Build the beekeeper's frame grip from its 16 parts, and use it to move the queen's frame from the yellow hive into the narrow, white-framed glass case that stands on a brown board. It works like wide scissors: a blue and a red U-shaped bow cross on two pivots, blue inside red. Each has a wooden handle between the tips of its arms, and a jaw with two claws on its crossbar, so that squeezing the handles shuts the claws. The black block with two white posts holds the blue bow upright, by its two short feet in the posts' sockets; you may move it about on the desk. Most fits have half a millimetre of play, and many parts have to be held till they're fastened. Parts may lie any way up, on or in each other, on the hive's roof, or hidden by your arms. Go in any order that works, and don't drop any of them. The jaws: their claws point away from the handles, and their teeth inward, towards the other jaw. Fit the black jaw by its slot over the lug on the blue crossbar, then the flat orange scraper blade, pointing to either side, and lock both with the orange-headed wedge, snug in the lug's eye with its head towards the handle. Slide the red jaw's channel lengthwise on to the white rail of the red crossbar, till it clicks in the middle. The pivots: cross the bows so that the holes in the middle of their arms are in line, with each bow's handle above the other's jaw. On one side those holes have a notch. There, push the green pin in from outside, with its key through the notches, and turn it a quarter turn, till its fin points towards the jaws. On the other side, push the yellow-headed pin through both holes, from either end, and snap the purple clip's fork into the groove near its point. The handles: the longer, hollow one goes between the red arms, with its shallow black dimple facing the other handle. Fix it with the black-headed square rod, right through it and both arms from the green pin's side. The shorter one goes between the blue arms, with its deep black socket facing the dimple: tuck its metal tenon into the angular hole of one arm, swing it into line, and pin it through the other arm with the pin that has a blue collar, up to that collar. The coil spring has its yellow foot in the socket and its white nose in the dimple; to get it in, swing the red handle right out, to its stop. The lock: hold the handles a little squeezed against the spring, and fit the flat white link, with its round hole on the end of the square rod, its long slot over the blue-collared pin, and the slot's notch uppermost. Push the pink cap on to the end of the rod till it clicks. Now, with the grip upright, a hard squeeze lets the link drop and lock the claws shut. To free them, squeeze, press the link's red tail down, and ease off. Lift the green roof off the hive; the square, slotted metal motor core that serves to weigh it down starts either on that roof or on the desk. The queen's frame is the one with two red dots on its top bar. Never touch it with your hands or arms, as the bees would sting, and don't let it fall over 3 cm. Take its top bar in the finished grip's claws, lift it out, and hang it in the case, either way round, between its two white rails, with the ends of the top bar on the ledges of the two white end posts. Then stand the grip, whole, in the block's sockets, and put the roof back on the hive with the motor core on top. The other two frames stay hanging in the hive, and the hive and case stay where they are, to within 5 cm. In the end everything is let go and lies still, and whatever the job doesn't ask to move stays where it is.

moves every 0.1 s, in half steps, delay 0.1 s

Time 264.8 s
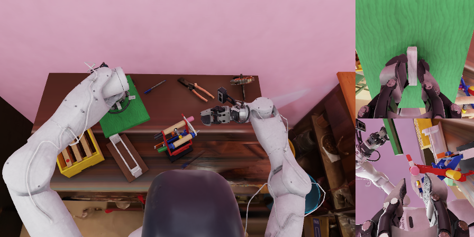C564 R523730368401512500512597478028e598706292 L443717376483593532589501545015e414650287

L535564516
L521540510
L519540511
L527548518500502500490
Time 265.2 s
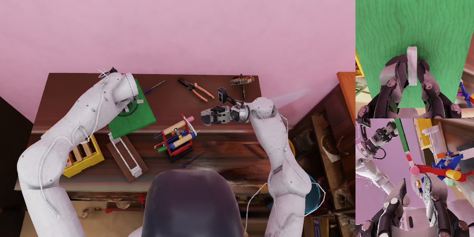C564 R523730368401512500512597478028e598706292 L449729379483593532590501544015e419656292

L536564518
L524540512
L524538512
L530548518
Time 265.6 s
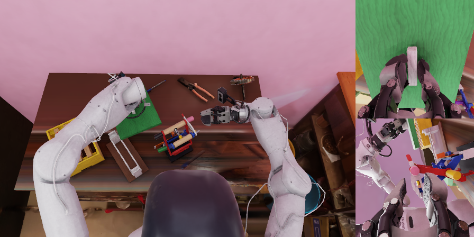C564 R523730368401512500512597478028e598706292 L454739382483593532590502543015e425661296

L538564517e544528520
L525542510e535510511
L516536514
L523546519503502501490
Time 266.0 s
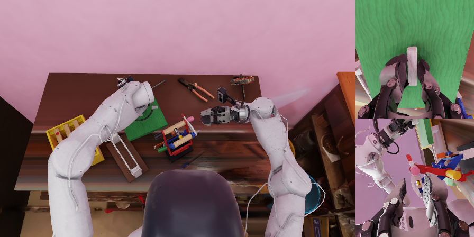C564 R523730368401512500512597478028e598706292 L459747384483593531590501543015e431666298

L536562518
L523542510
L523540513
L523544519
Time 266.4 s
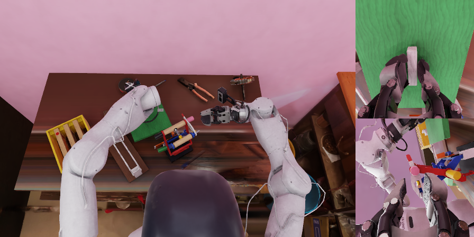C564 R523730368401512500512597478028e598706292 L466759388484593532591501542015e440675300

L529552512
L519542511500502500490
L511532508e538524499
L505526506e533518499
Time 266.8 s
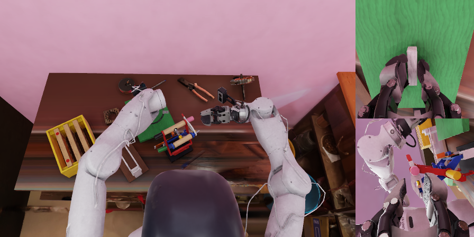C564 R523730368401512500512597478028e598706292 L470768389485594532591500541015e447681301

L497520508
L499516507
L502514504
L502512504
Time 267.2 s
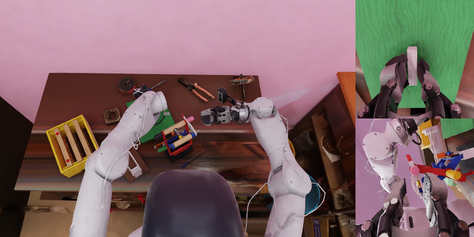C564 R523730368401512500512597478028e598706292 L471771390485593532591501541015e451685300

L500512504
L499510503
L500510500
L498504501
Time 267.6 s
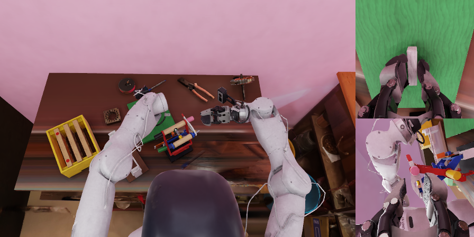C564 R523730368401512500512597478028e598706292 L471773390485593532591501541015e452687300

hold
hold
hold
L500502500498500501514
L500502500498500501512
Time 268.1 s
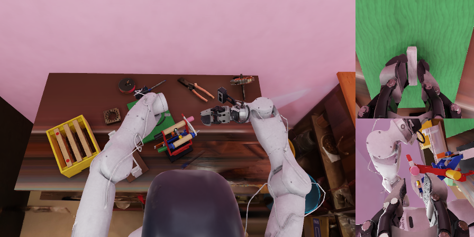C564 R523730368401512500512597478028e598706292 L471773390485593532591501541016e453687300

L499500498500500500510
hold
L498496501
L501496502
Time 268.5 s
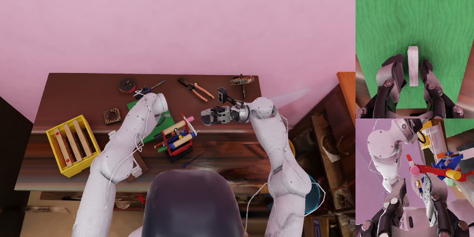C564 R523730368401512500512597478028e598706292 L471774390484594532591501541025e452686300

L501496502
L507462492
L512428480
L521400476500518500540
L528398472498534501540
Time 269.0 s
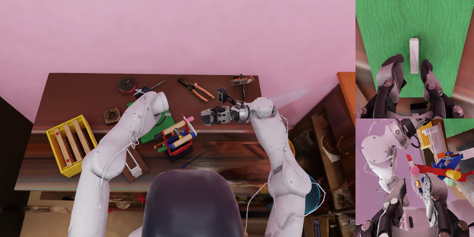C564 R523730368401512500512597478028e598706292 L473762385486594532594502534047e445674300

L527402470496540502540
L524404472496540505540
L524406472496538505540
L525404474497538504533
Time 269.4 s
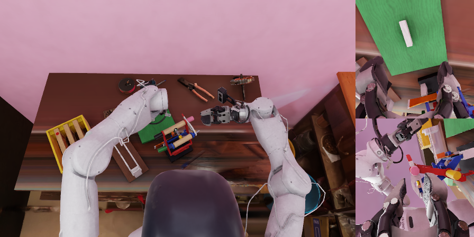C564 R523730368401512500512597478028e598706292 L479746380493595531599504510097e440660298

L524406472497540504518
L524408472497540504507
L525422469496538502500
L526436467496538502500
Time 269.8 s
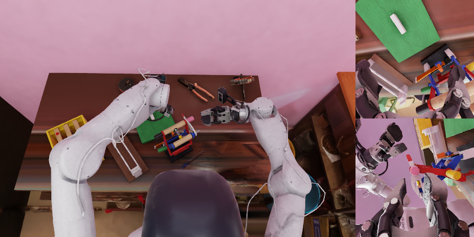C564 R523730368401512500512597478028e598706292 L484730374500596529598506481115e439649294

L532456461496540502500
L535468459497540504500
L537484454497540504500
L539492453496540502500e491494496
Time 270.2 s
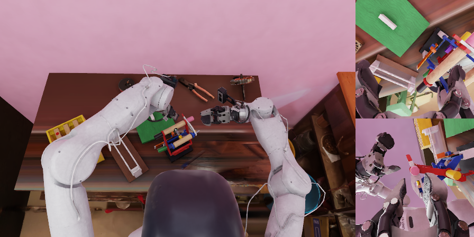C564 R523730368401512500512597478028e598706292 L492724365507596526587507450115e437643291

L538500451495538503500e493500499
L541506449494538501500
L526506467496524502500
L522506473496520502500
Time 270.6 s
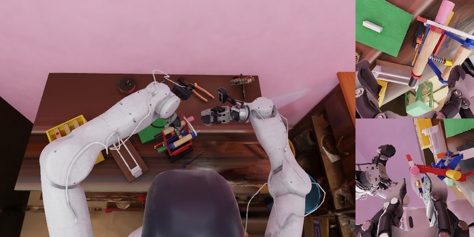C564 R523730368401512500512597478028e598706292 L498725357510597521575506434115e437643291

L523504470496524502500
L526506467496526502500
L514502479499514503500
L512500485499512503500
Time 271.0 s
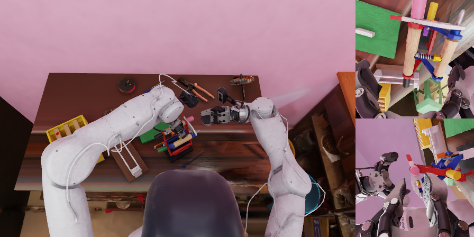C564 R523730368401512500512597478028e598706292 L502726352512598517565505424115e438643291

L512500485498514501500
L514500484500512500500
L512502485500510500500
L511500486498510501500
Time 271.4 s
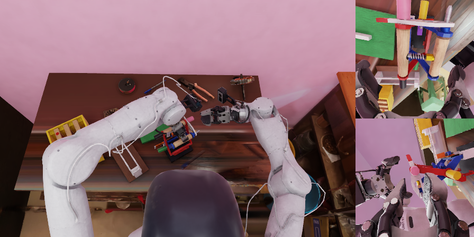C564 R523730368401512500512597478028e598706292 L505727349513598515558505418115e439643291

L511498487499510503500
L510500488501510502500
L509498491500508500500
L504496495
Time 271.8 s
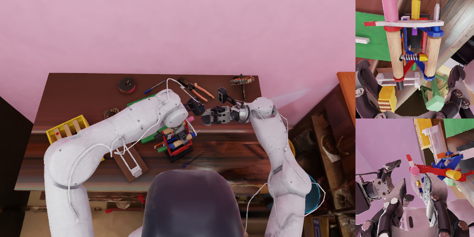C564 R523730368401512500512597478028e598706292 L507727347513598514553505415115e439643291

L502496499
hold
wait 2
L500514500
L501532502
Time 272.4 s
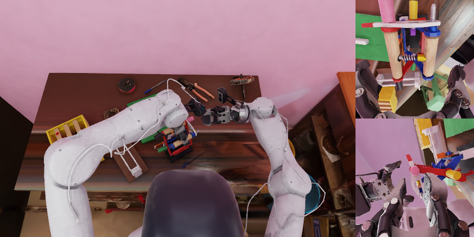C564 R523730368401512500512597478028e598706292 L507727347514598514553505415115e439643291

L500542500
L499538498
L499530498
L499518498
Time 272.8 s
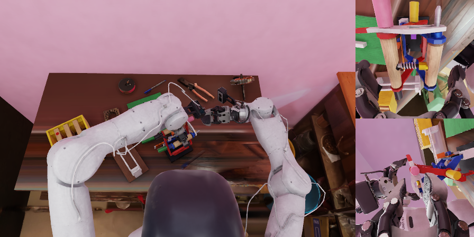C564 R523730368401512500512597478028e598706292 L507734348514598514553505415115e440645293

L499516498
L500516500
L500520500
L500520500
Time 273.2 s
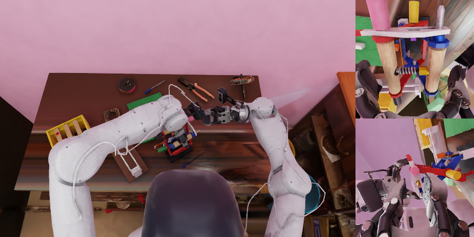C564 R523730368401512500512597478028e598706292 L507737348514598514552505415115e440647293

L500518500
L500514500
L500508500
L498504501
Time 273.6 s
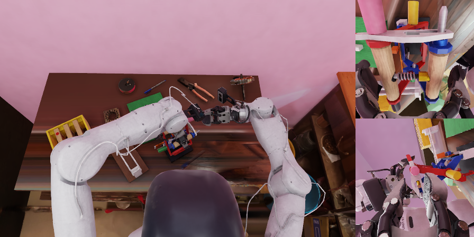C564 R523730368401512500512597478028e598706292 L507739348513598514552505415115e440648294

hold
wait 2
L500502500500498500464
L500500500500498500464
L502500499500500500475
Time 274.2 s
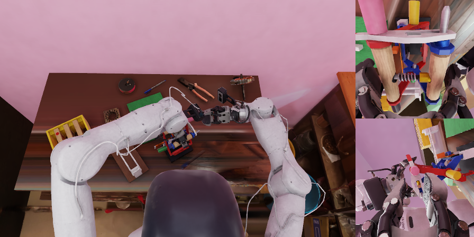C564 R523730368401512500512597478028e598706292 L507739348513598514553505416091e440648294

L501504497500500500488
L501506497500500500490
L501506497500500500491
L503506496500500500491
L503506496
L501506497
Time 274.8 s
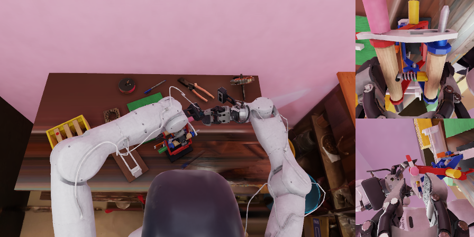C564 R523730368401512500512597478028e598706292 L507738348513598515553506416088e440647294

L501506497
L501506497
L501496497
L503484496
L503486496
L501490497500502500494
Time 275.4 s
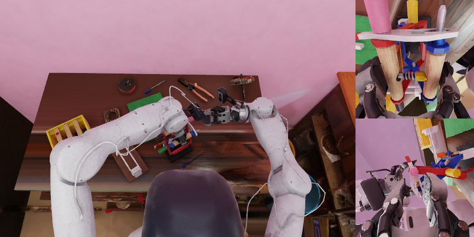C564 R523730368401512500512597478028e598706292 L507737348513598515553506416085e440647293

L501494497499502498494
L502494499500500500494
L504496498500500500505
L504496498
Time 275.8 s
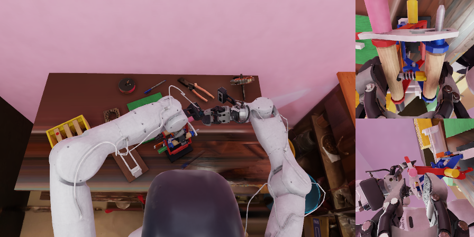C564 R523730368401512500512597478028e598707291 L507737348513598515553506416084e440647293

L504494498
L504494498
L504496498
L504496498
L504494498
L504494498
L504496498
R519500477 L504480498
R540500455 L504464498
R554504443 L504452500
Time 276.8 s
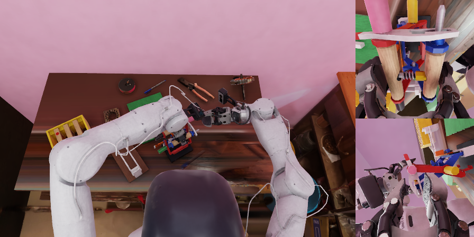C564 R527730363401512501512597479028e605707287 L507734347512598514553505415084e440646293

R532502461 L503464501
R510508454511504495500 L494462501501496497500
R499510437522508491500 L482452500500494500500
R503510440519506493500 L486458503502494499500
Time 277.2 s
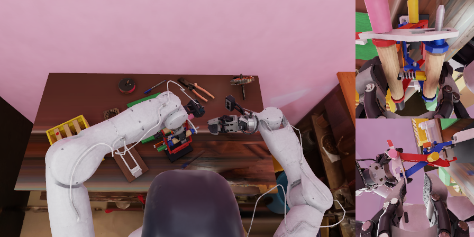C564 R530731355401515506514598486028e615707278 L505728347512598514555505417084e438643291

R486512455518506491500 L469472500502488499500
R470514464524508490500 L444480495499480498500
R471510465520504492500 L443482498500482500500e447494484
R470512468520506492500 L442484496502480499500e447496484
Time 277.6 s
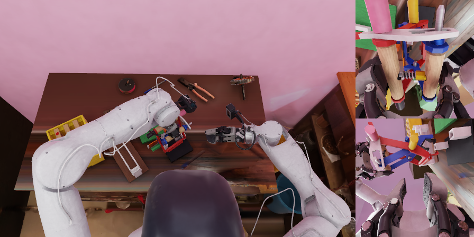C564 R526734347403521515521598501028e624706267 L494724347510598516565505424084e430640288

R465512471526510489500 L440486493501478497500
R468512469520506490500 L445488494499482498500
R467512467520504490500 L445486497500482500500
R464514469526508489500 L436486493500478500500
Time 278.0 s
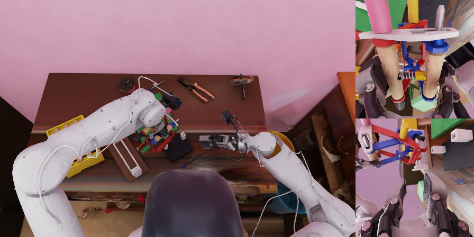C564 R519736343406525525530594517028e627705263 L482722347509598517576505435084e421639284

R466512468520506492500 L442486496500480500500
R467514467520506492500 L444486495500480500500
R465516471524510490500 L436486494501478497500
R467514467518506491500 L444488495501482497500e457504477
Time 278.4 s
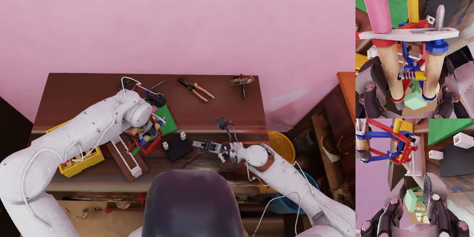C564 R514738339410526535536589529028e629705260 L471720346507598518584505445084e414639280

R465514466520506490500 L444488495500480500500
R465514471526508489500 L438486494500478500500
R465514466519504493500 L445486497500482500500
R464514469518506491500e491526496 L443486498502482499500
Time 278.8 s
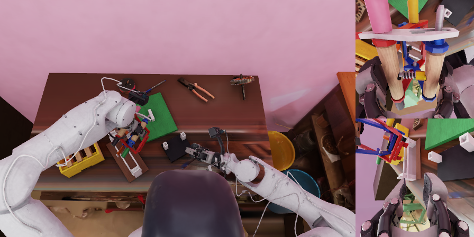C564 R508740334414526543544580540028e629707259 L459719345504598519591504458084e406639275

R461514468524508490500e487532497 L435486495502478499500
R461508468520506494500 L442488496500480500500
R463512467519506493500 L445488497500480500500
R460512466524508490500 L437486496502478499500
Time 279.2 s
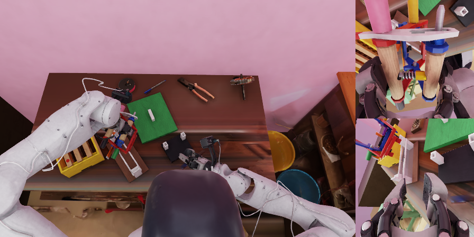C564 R502742331419524554553569549028e626712259 L447717345501598519596504471084e401640270

R462510466519506493500 L442486496502480499500
R460512466519506493500 L444490495499480498500
R459514469524508490500 L436490497499478498500
R460512466519504493500 L441492499502480499500
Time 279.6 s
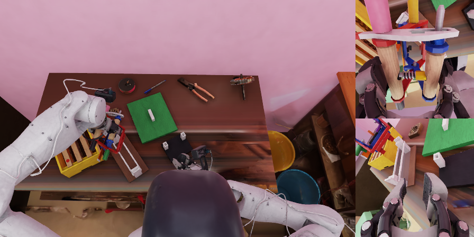C564 R495744326425520563562555556028e621719261 L434716344499598518599504486084e396641265

R462512466519504493500 L443490498502480499500
R461514468524508490500 L436492497502478499500
R463514467518506491500 L443492498502480499500
R478510480507502496500 L443492498502480499500e489496479
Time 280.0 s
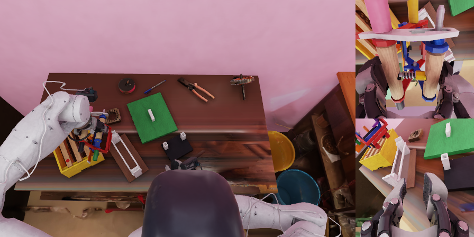C564 R489746320429515569568542560028e616725263 L422716343497598519600503500084e392642261

R492504493e494514492 L434492498500478500500e491496478
Re499510489 L439492500500480500500
L441492499502478499500
L434492498502476499500
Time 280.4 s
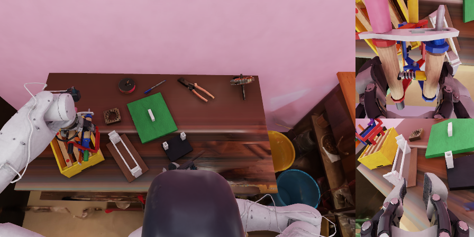C564 R488746320430515569568541560028e614728262 L409715342494598518599503517084e389643257

L441492499502480499500
L443496498502480499500
L436498497502476499500e496498488
L441500499499480498500e500494491
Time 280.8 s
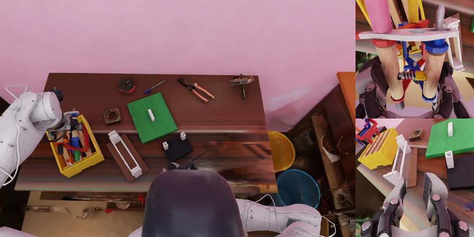C564 R488746319429515569568541560028e613728262 L398716342492598517595503530084e387644255

L444500500500482500500
L448502500502482499500
L449504497502482499500
L463500499502486499500
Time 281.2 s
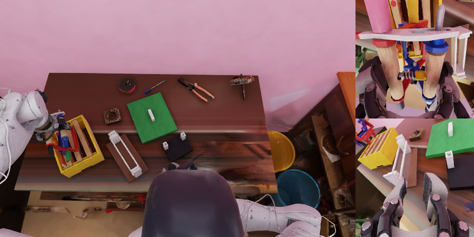C564 R488746319429515569568541561028e613728262 L387717341490598515591503541084e387645253

L471502501500490500500
L476504501500492500500e505490502
L479504499500492500500e507490501
L482498500501494502500
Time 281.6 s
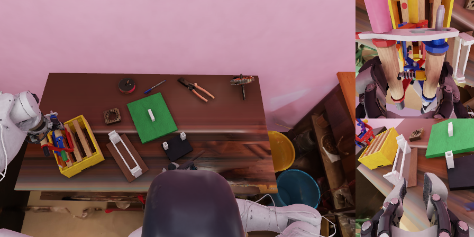C564 R488746319429515569568541561028e613728262 L381719341489598514588503547084e386645253

L486498503503494501500
L486498503
L485500501502494499500
L485500501502494499500
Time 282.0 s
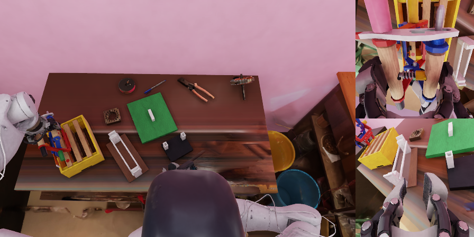C564 R488746319429515569568541561028e613728262 L378719341488598514586503551084e387644253

Re500506491 L491500500e506490504
Re500506491 Le508488503
L499494503
L502494504
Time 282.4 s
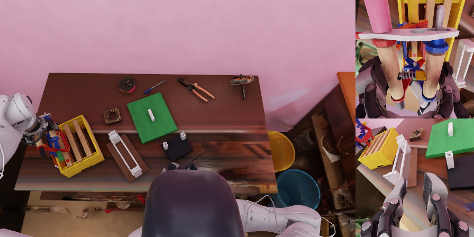C564 R488746319429515569568541561028e613729261 L377720340488598514586503552084e387644253

L502494504
L502494504
L502494504
L502494504
L502494504
L502496504
L501496502
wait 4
L498506501498500501500
L496514500
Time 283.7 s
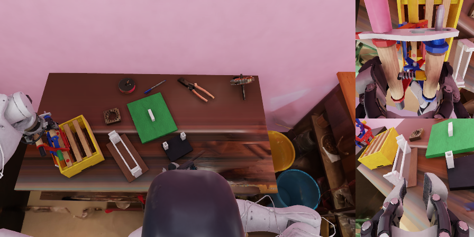C564 R488746319429515569568541561028e613729261 L377719341488598515586503552084e387644254

L496520500496500502500
L496520500495500503500
L498520501
L500520500
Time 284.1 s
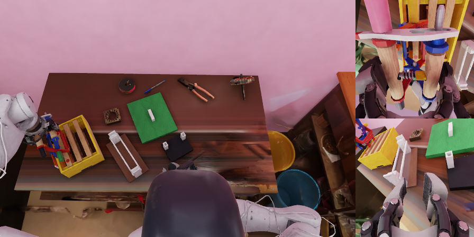C564 R488746319429515569568541561028e613729261 L376723341487598512586505551084e388644255

L502522499
L503522496
L503516496
L502514499
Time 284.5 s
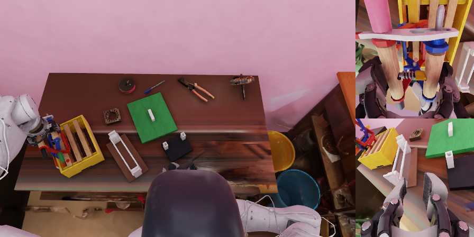C564 R488746319429515569568541561028e613729261 L376726341486598512586505551084e388645256

L502518499
L501518497
L501512497
L502506499
